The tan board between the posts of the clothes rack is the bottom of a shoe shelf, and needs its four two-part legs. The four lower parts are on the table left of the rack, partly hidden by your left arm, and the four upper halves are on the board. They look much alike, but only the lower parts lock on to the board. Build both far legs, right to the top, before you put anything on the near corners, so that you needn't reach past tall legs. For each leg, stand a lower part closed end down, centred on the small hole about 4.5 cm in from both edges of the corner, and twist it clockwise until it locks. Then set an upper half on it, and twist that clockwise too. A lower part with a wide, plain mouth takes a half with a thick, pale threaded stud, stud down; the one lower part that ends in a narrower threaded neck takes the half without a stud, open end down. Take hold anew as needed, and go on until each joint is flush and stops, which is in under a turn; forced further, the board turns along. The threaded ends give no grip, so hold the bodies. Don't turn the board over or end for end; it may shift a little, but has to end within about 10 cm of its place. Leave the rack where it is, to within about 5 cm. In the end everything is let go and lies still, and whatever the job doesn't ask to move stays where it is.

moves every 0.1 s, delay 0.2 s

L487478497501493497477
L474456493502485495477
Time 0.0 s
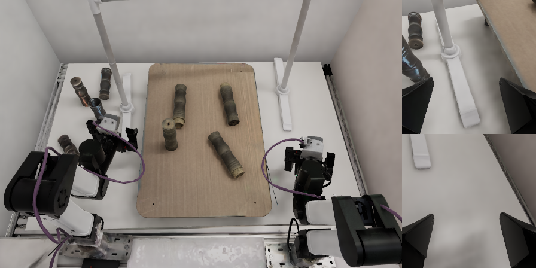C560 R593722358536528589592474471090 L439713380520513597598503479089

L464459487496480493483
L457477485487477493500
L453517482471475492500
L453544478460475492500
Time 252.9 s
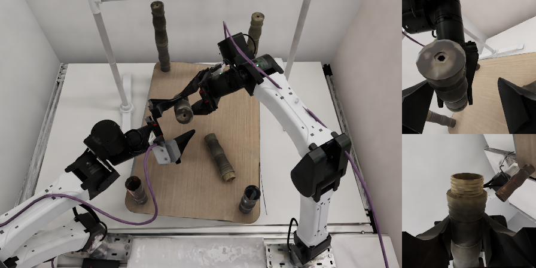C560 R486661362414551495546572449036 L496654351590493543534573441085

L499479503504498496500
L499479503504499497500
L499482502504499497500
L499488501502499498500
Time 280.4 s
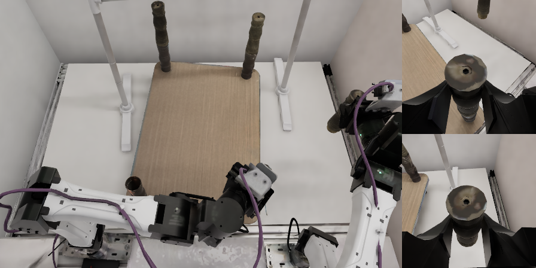C560 R599657365504516599600501496035 L539658314570515570571500429037

L505502493501526501500
L504502493501518500500
L503502494501511500500
L502502495500508500500
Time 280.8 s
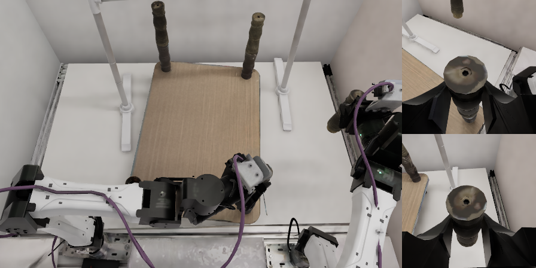C560 R599657365504516599600501496035 L540658314585516550551500414036

L501502495500507500500
L501502496500507500500
L501502495500507500500
L501502495500505500500
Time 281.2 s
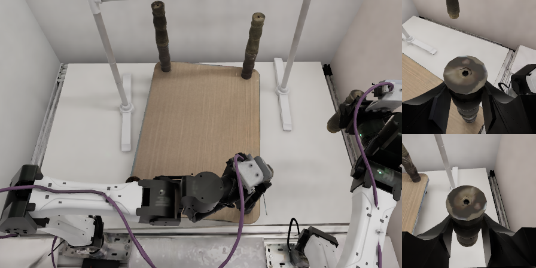C560 R599657365504516599600501496035 L540658314586516548548501412036

L501502496500504500500
L501502496
L501502497
L501502497
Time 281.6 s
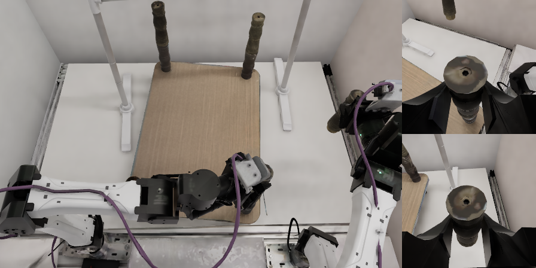C560 R599657365504516599600501496035 L540658314588515544545501411036

L501502497
L501502498
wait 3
R477490494501487499490 L500501499499500501540
R454481488503474498490 L500502500499500501540
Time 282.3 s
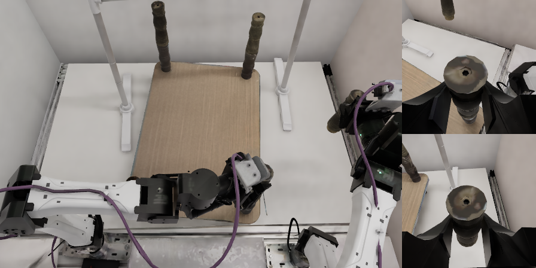C560 R599657365504516599600501496035 L540658314589515543544501410036

R439478484502466498490 L471477496500497495536
R433477481502463499490 L443446494501493486508
R432477481501462499490 L426448500500489487505
R432482479499462500490 L422452510498485487500
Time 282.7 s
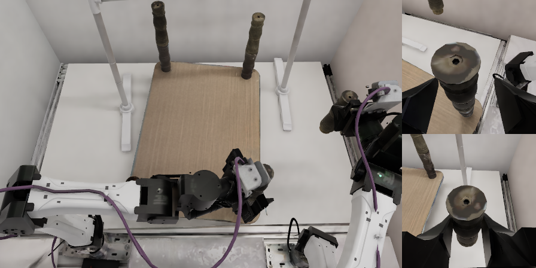C560 R592655363491515599600501509035 L540662311590520538539501408076

R433484478498463500490 L429479531496479494500
R433483477499463500490 L436512542495477503500
R434483476499464500490 L439526548494476508500
R437486477498464500490 L436524553494475508500
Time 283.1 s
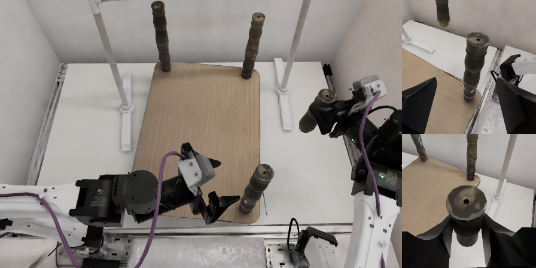C560 R572648357455512589589498545035 L516649309590510542543493410080

R439487477497465500490 L435517551495475506500
R440487477497465499490 L436514548495477505500
R440486476498465499490 L439519546495479507500
R441486475498465499490 L442522545494480509500
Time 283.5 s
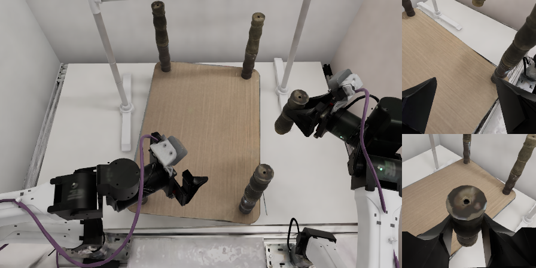C560 R555643353431511571572497570035 L501658321580521557559493420080

R441487474499466500490 L444524545494481510500
R442488473498466500490 L445524544493482510500
R442489472498466500490 L442518544495483508500
R442486470499465500490 L440511543497484507500
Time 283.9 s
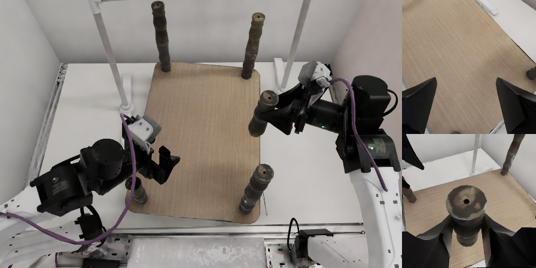C560 R534640348409513540540498592035 L480667337561534571577492437080

R442487469500465500490 L439504543500484506500
R442490468499465500490 L439501544501484506500
R441494467499465500490 L440501544501484507500
R441496466499465500490 L440501545501484508500
